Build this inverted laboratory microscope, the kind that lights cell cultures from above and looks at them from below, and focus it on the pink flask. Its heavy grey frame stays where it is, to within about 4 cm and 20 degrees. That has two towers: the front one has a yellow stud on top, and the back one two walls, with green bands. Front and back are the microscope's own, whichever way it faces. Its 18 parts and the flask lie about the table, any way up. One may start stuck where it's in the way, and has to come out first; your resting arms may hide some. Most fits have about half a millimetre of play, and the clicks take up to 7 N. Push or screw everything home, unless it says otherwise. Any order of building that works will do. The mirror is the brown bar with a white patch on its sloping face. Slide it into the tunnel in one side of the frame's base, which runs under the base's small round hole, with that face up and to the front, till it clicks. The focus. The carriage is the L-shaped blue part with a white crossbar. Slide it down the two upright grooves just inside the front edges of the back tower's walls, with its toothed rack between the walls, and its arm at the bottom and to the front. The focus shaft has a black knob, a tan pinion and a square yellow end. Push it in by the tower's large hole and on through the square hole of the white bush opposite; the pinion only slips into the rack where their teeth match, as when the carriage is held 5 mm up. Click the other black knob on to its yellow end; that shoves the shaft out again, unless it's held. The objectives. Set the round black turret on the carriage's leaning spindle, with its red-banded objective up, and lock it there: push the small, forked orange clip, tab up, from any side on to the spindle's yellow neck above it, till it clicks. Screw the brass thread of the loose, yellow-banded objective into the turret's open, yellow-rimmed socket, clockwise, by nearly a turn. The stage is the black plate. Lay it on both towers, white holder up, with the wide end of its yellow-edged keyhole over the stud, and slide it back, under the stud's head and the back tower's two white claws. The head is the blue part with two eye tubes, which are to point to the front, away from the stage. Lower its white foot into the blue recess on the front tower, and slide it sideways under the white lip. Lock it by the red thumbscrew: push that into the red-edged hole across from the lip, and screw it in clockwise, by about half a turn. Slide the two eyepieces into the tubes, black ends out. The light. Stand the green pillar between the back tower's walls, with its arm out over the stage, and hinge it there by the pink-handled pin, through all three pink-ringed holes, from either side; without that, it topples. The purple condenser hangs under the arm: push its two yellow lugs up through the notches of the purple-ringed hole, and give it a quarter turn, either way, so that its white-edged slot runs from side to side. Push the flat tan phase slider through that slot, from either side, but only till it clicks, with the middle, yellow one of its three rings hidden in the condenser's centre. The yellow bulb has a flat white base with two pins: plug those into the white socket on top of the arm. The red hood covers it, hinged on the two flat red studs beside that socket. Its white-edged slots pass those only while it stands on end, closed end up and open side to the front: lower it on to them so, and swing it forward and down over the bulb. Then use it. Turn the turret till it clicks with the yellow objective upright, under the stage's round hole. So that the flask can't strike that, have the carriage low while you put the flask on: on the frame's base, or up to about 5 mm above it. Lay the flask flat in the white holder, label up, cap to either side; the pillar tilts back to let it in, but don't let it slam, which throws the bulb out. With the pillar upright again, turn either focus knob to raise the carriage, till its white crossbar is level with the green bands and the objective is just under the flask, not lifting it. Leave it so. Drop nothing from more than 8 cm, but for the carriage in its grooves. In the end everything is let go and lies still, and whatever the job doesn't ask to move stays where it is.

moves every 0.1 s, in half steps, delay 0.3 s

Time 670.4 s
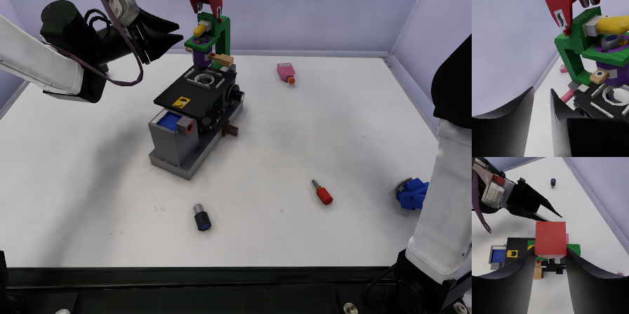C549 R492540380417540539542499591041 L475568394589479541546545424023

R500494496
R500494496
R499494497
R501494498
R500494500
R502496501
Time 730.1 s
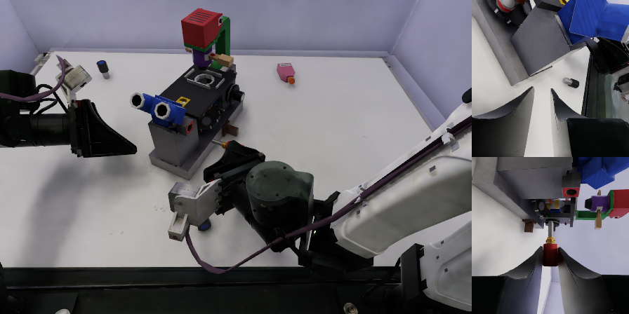C549 R500593334445515582500402518021 L456600340594519528533434433023

R474464504522500505490
R477466503519500506490
R480470502517500505490
R482466501517500507490
R482466501515500511490
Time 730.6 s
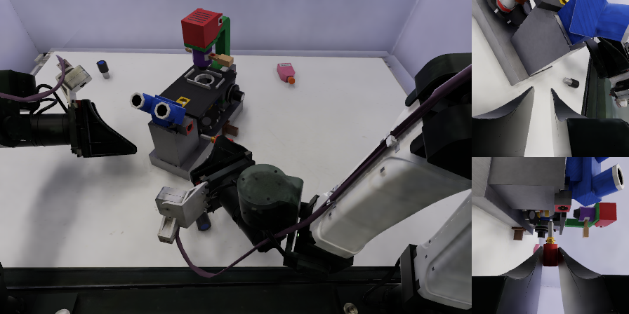C549 R496592335444510582495401509021 L456600340594519528533434433023

R485470500511500509490
R489472500509502510490
R490472498507502509490
R490474498506502511490
R493478497504500511490
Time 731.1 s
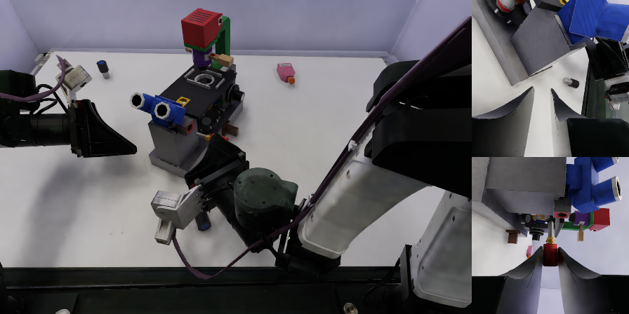C549 R494591335444506582493400502021 L456600340594519528533434433023

R493482497502500510490
R496488498
R496492498
hold
hold
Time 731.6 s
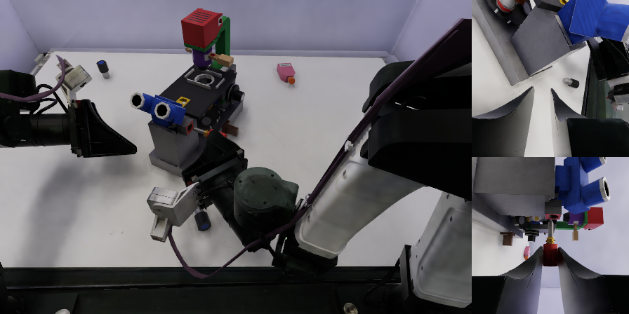C549 R493588335444502583496400500021 L456600340594519528533434433023

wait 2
R499502502
R497502501
R495502502
R495504502
R491506505
R491508505
R488510508
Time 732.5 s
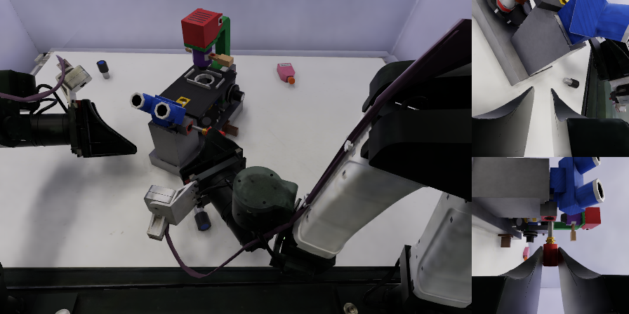C549 R492587335444500583498400499021 L456600340594519528533434433023

R486512507
R483512508
R500500500500500500490
R500500500500500500490
hold
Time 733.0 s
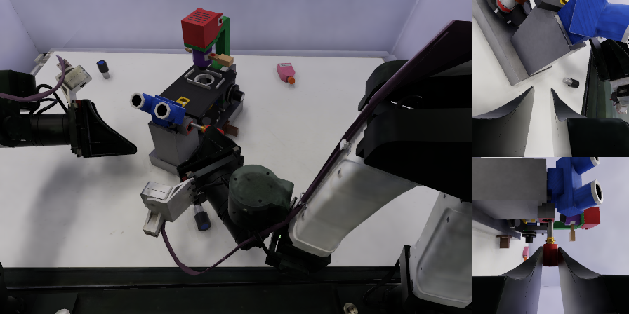C549 R492587336446500584499400499021 L456600340594519528533434433023

hold
R500506500
R499510497499498497490
R499512497
R497514497498496495490
R497514497498496495490
R497514497
R495512496500494496490
R491512496500492496490
R491512496500492496490
R491512496500492496490
R491512496498492495490
R491512496498492495490
R491512496498492495490
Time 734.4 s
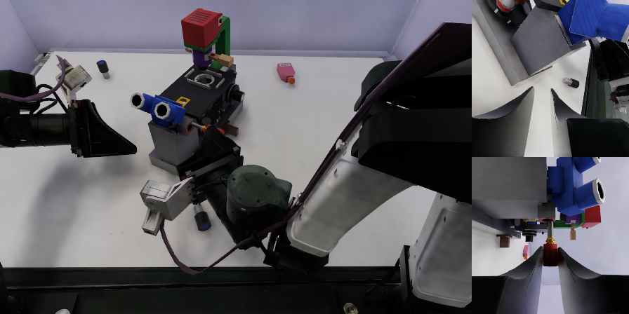C549 R492587336447499585499400499021 L456600340594519528533434433023

R491512496498492495490
R491512496498492495490
R491512496498492495490
R492512494498492495490
R492512494500492496490
R496508494499494497490
R502506494
R503506493
R503506493
R508502497
R517502501498506499490
R517502501498506499490
R517502501498506499490
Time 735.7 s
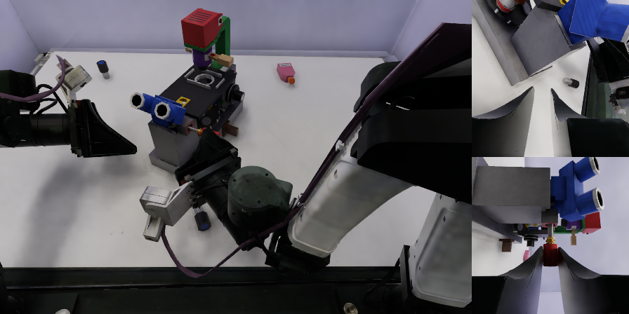C549 R490588335442500582498400499021 L456600340594519528533434433023

R516500503500506500490
R514494504500506500490
R512494503502506501490
R509494504501506503490
R507494503
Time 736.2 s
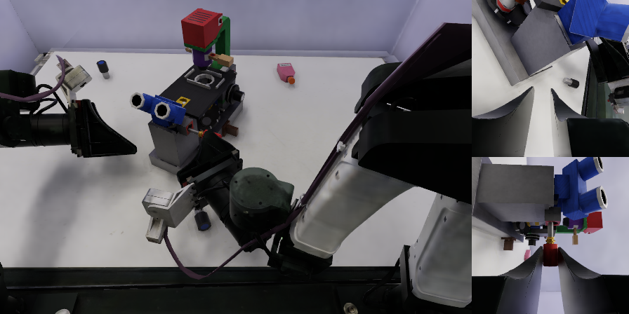C549 R491589335442502582497400500021 L456600340594519528533434433023

R506494502
R504494502
R502494501
R500494500
R500494500
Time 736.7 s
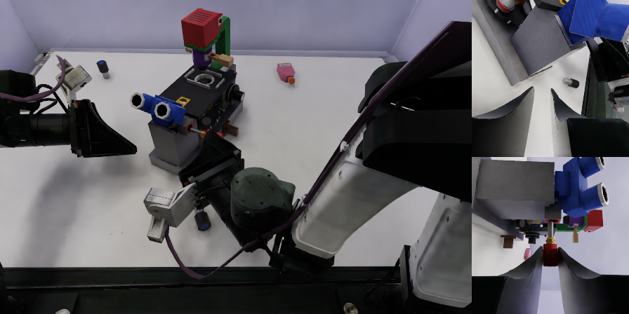C549 R492589335443502582497400500021 L456600340594519528533434433023

R498494499
R498496499
hold
hold
hold
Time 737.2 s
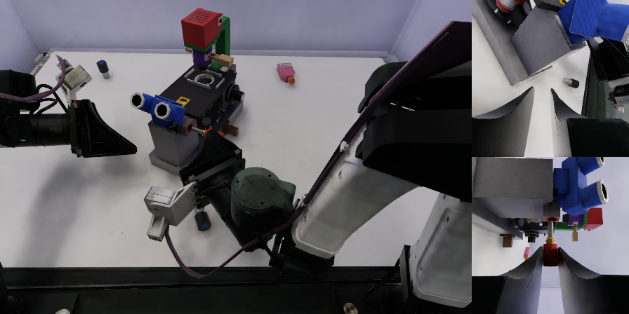C549 R492588335444501583498400500021 L456600340594519528533434433023

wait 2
R496502500
R493502501
R490502502
R488502503
R485502504
R481502505
R478502506
R477504508
R480508507
R482508505
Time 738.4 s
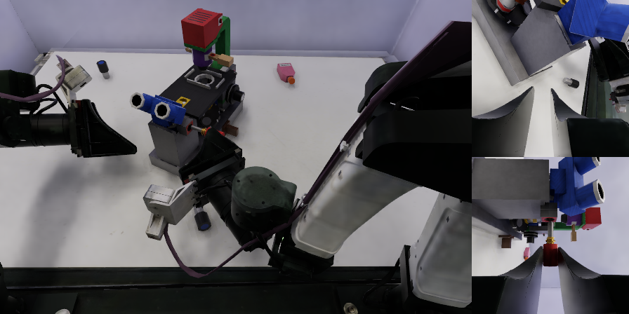C549 R492587335444500583499400499021 L456600340594519528533434433023

R484508506
R485506504
R485506504
R487506505
R487506505
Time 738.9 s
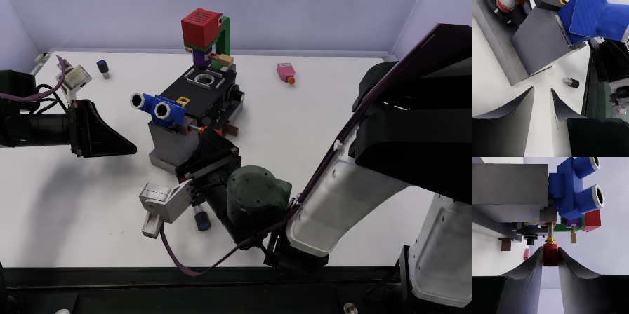C549 R491587336444499583500400499021 L456600340594519528533434433023

R489508504
R494506504
R499506502
R502504501
hold
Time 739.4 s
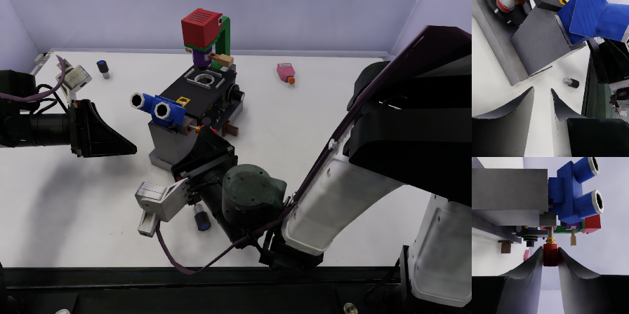C549 R489587336444500583499400499021 L456600340594519528533434433023

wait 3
R499498502
R499496502
R497496503
R494496504
R491494505
R489496506
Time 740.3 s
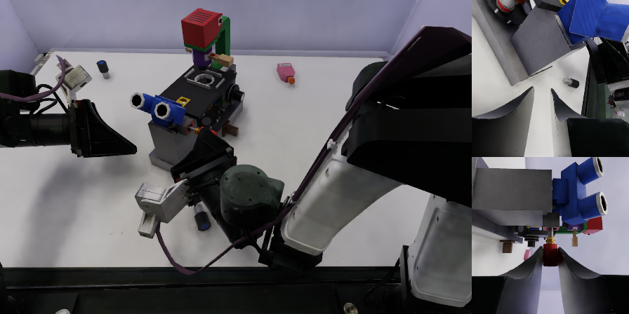C549 R489588336444501583498400500021 L456600340594519528533434433023

R487498505
R487500505
R486500507
R486500507
R487500505
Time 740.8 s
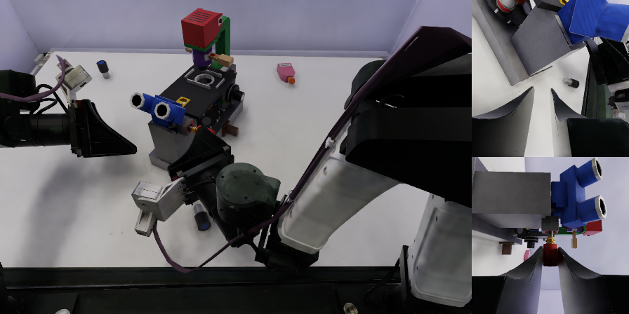C549 R488588337444501583498400500021 L456600340594519528533434433023

R487500505
R489500504
R489500504
R492500503
R492500503
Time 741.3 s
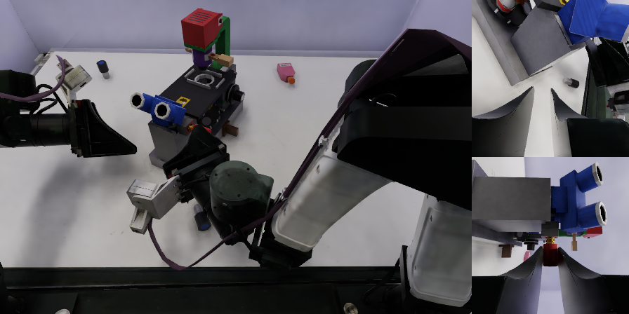C549 R486588338445501583498400500021 L456600340594519528533434433023

R495498502
R495498502
R495498502
R496500500
hold
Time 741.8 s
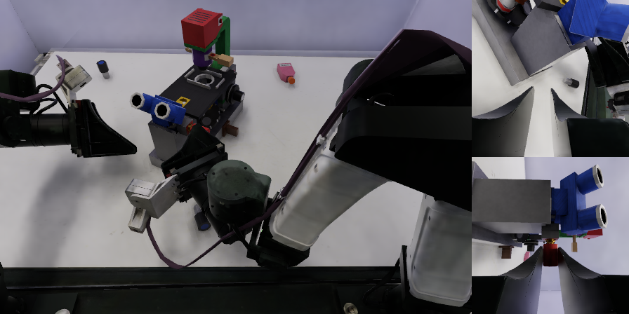C549 R486588338445501583498400500021 L456600340594519528533434433023

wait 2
R497500501
hold
R496500500
R500500500
hold
R501500498
R503500497
R504500495
R506500496
R506500496
R504498495486500507490
R504498495470500513490
R504498495456500520490
R503500497448500524490
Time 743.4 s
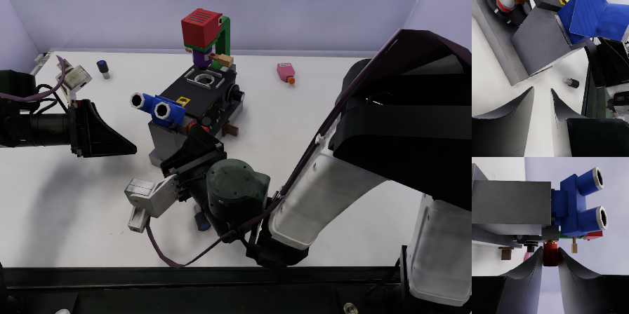C549 R485588338444501583498400500021 L456600340594519528533434433023

R501502498445500526490
R498504499444500528490
R498504499443502530490
R500504500442502529490
R501504498442502529490
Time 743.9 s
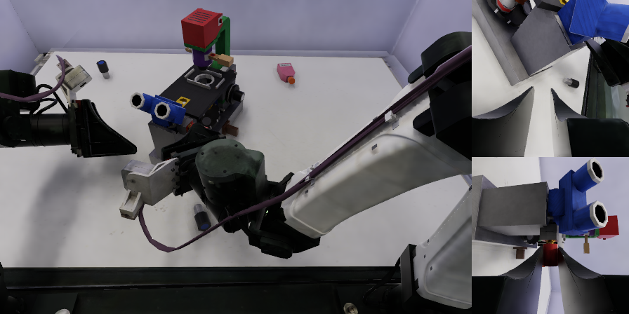C549 R485588338443514581508403522021 L456600340594519528533434433023

R501504498442500529490
R502504494442500529490
R503502493442500529490
R505500489442500529490
R503500488442500529490
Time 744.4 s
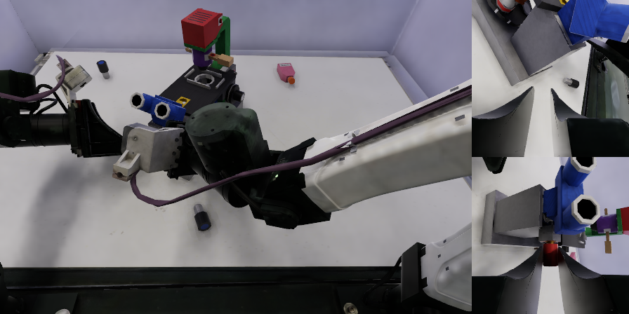C549 R485587338441529575523417550021 L456600340594519528533434433023

R504500486442500529490
R504500486441500527490
R504500486441500527490
R502500486441502527490
R502500486442502527490
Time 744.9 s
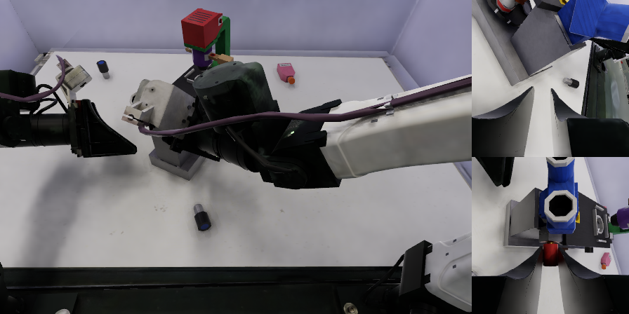C549 R485587339434542562536444575021 L456600340594519528533434433023

R502500486442502527490
R500500485442500527490
R498500484442500527490
R496500485442500527490
R490500487442500527490
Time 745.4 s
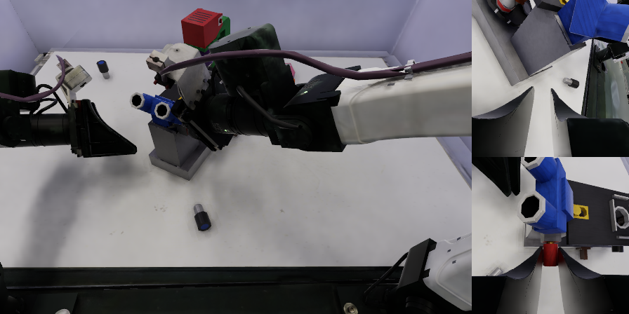C549 R485587339428549550542474587021 L456600340594519528533434433023

R490500487442498527490
R488500486443498526490
R489500484443498526490
R489500484443498526490
R489500484442496527490
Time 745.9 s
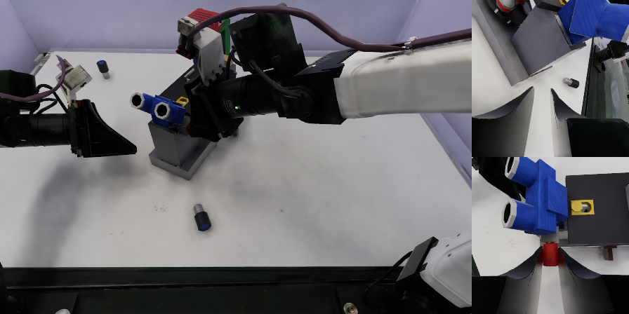C549 R485587339421550535545509589021 L456600340594519528533434433023

R491498485442496527490
R490496483442496527490
R489496484444496528490
R489496484458496521490
R491496485472496514490
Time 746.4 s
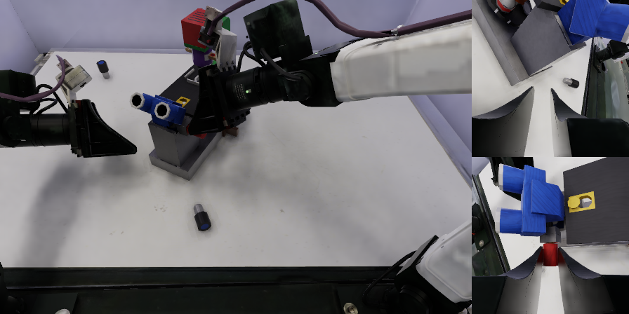C549 R485587339413546518541547578021 L456600340594519528533434433023

R493494486486498507490
R492494488491498505490
R492494488494496504490
R493494486494496504490
R492494488494496504490
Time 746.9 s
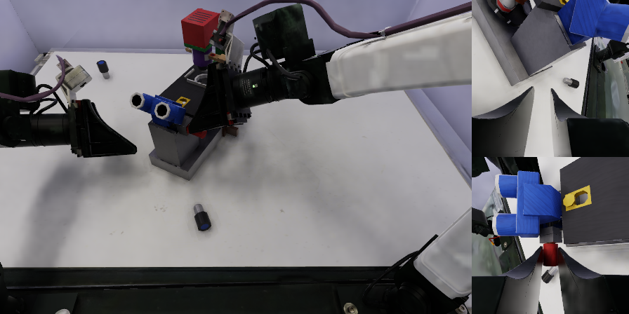C549 R485587339410541512537561570021 L456600340594519528533434433023

R492494488497496503490
R500500500500500500490
hold
hold
hold
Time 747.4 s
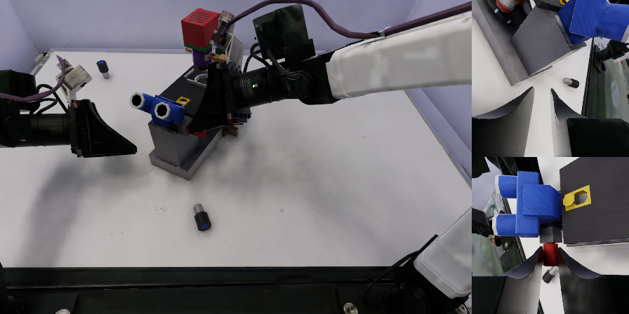C549 R485587339410541512537562569021 L456600340594519528533434433023

R498500499501498503514
R498500499501496503513
R498500499503494503512
R503502503506496502500
R504502506515498496500
R504502506524500491500
R504502506539500484500
R506500507551502478500
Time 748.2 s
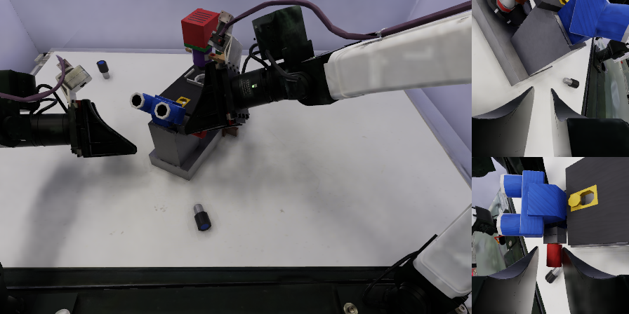C549 R484586338408539509534564569033 L456600340594519528533434433023

R508498506557504474500
R514494508562506472500
R516492509563504470500
R517492507565504471500
R517492507565504471500
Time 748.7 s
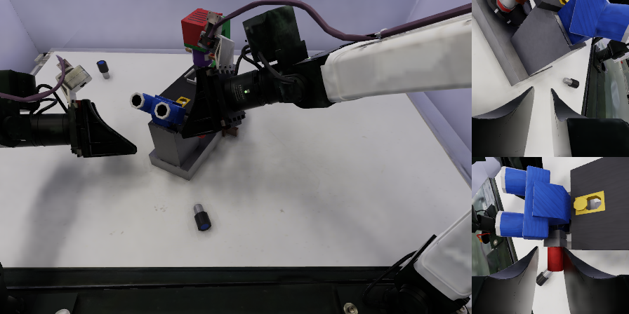C549 R482588338412545516538546580033 L456600340594519528533434433023

R517492507567504472500
R517492507567502472500
R517490507567502472500
R515490506567502472500
R515488506565502471500
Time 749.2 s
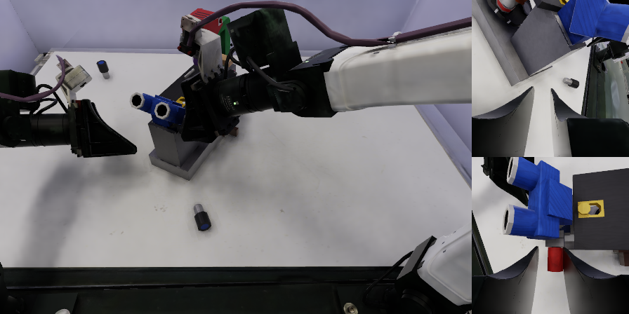C549 R482588338419551530542516589033 L456600340594519528533434433023

R515488506565502471500
R515488504564502473500
R514486504566502474500
R514486504566502474500
R514484504564502473500
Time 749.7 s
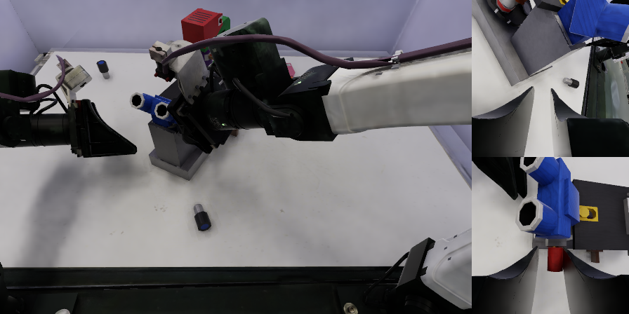C549 R483589338428551548541475588033 L456600340594519528533434433023

R514484504564502473500
R514486504559502475500
R515490506556504476500
R516496509547504477500
R522502514542508479500
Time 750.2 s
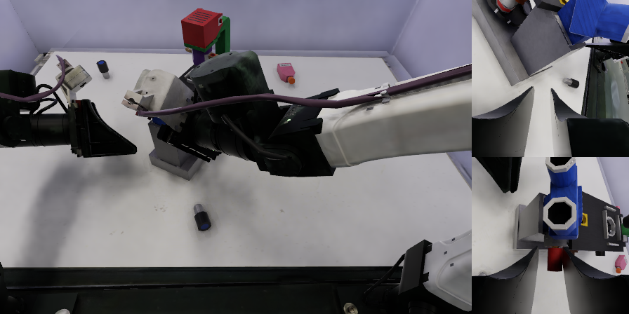C549 R483588338433543561535445576033 L456600340594519528533434433023

R530508517533512479500
R534506521528514481500
R534506521522514485500
R533506519516514487500
R534510517512514488500
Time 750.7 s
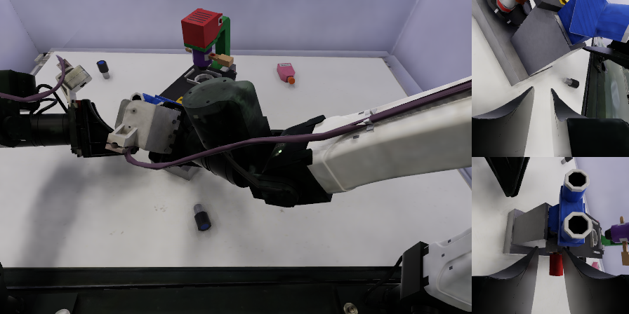C549 R480586336433533566527428564033 L456600340594519528533434433023

R533514514510514487500
R533514514507514488500
R529514513507512490500
R522508510505510493500
R515504506504506495500
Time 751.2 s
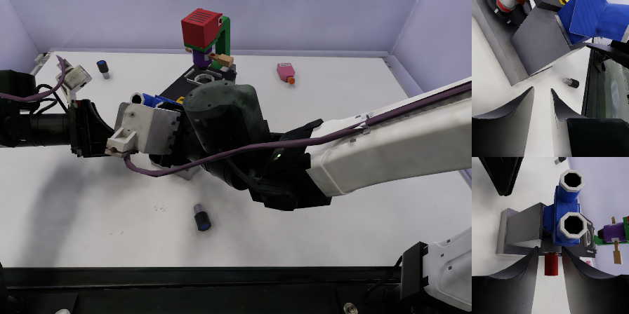C549 R481585337434531569527424560033 L456600340594519528533434433023

R507500505
hold
hold
hold
hold
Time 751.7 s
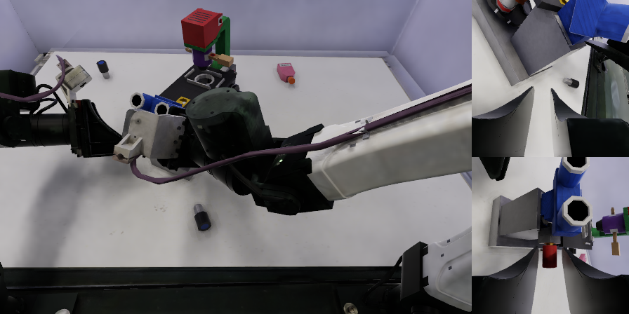C549 R484587339439532573526421556033 L456600340594519528533434433023

R498502499497500501493
R501506498497500501493
R501506498497498501469
R501504498497500501473
R500504500499500502480
R499504497497498501481
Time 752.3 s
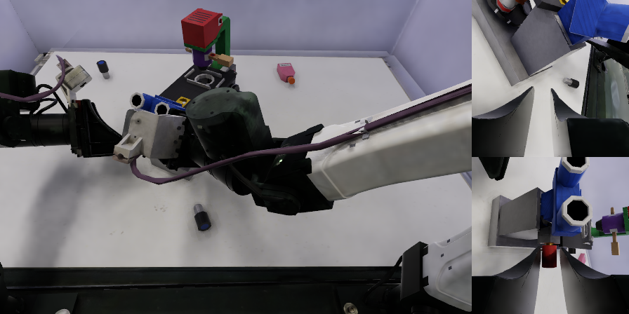C549 R484587339439532573525421556024 L456600340594519528533434433023

R501504498497500501481
R499504497483498508490
R498504495470498515490
R500502496459498519490
R498502495449498522490
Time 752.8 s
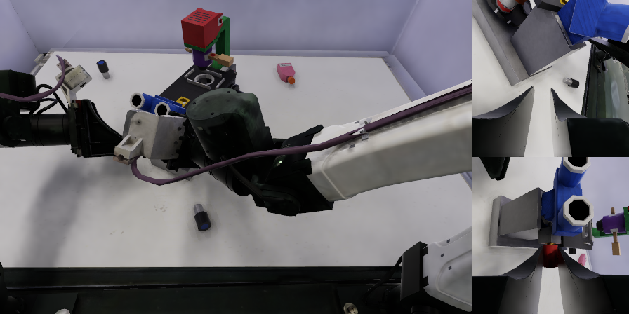C549 R484587339439532573526422556020 L456600340594519528533434433023

R499502493445498522490
R499500491443498521490
R500498489441498520490
R502496486439500520490
R502494486439500520490
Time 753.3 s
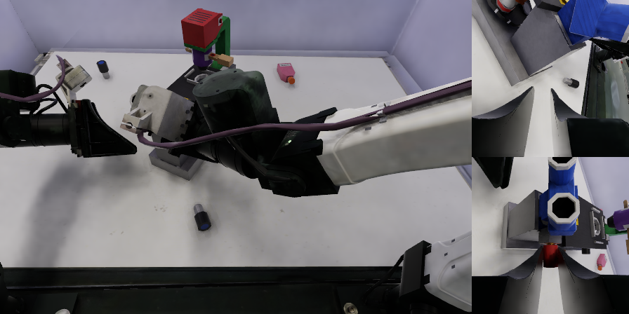C549 R484587339434539565535440572020 L456600340594519528533434433023

R504494485441498520490
R503494482442498523490
R503494482442498523490
R503494482442498523490
R502494481442496523490
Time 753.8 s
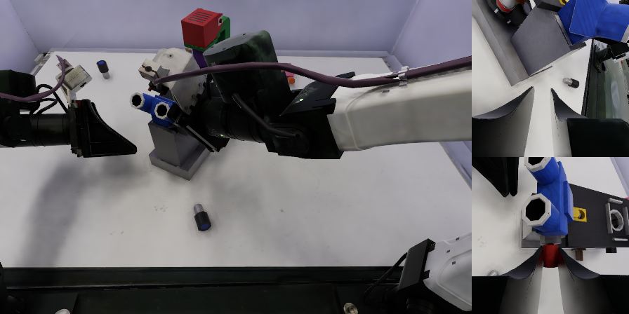C549 R484587339429548552543470585020 L456600340594519528533434433023

R496496483440496522490
R500500500500500500490
R500500500500500500490
R502500501508500497490
R505500504
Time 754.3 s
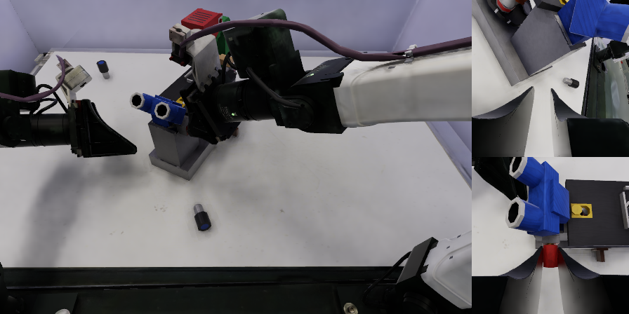C549 R484586339423549540545497589020 L456600340594519528533434433023

hold
R502500501495500502490
R503500499487500505490
R503500499481500509490
R501502503475500513490
R498506506470500513490
R497506507468500513490
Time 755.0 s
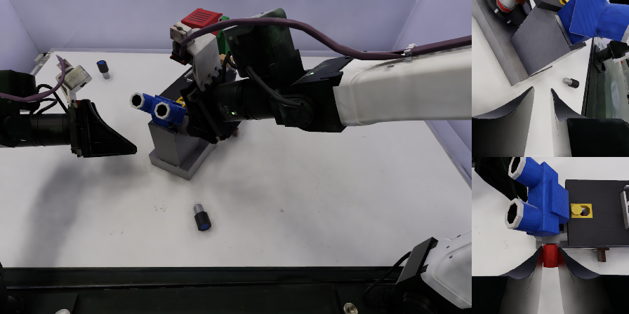C549 R484587339423549540545498589020 L456600340594519528533434433023

R498506506469498511490
R497506503468498508490
R497504503477498503490
R497504501483500499490
R497504501490500498490
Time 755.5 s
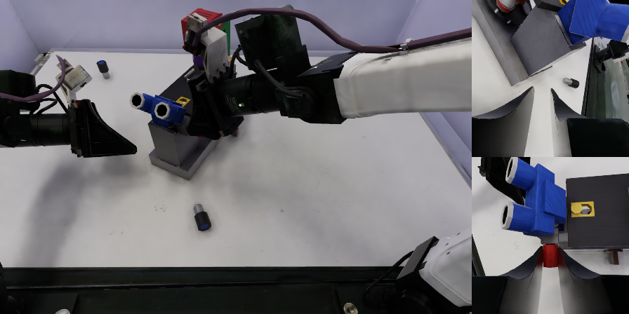C549 R484587339417547531543516589020 L456600340594519528533434433023

R498506504493502497490
R498506504494502498490
R498506504494500498490
R498504504494500498490
R498506504494500498490
